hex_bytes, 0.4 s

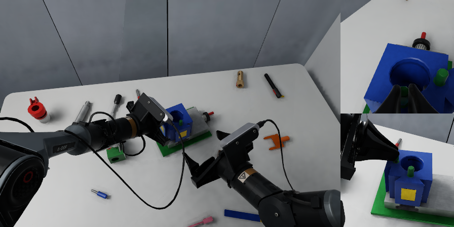R 83 528 255, -50 42 76, 83 -1 56, 99. L -17 582 373, 64 53 56, 66 1 -75, 9. Camera 710, 0 83 55, 100 0 0

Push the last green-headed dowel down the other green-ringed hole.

8008008008008008000007CB7FF81B800800800FFF
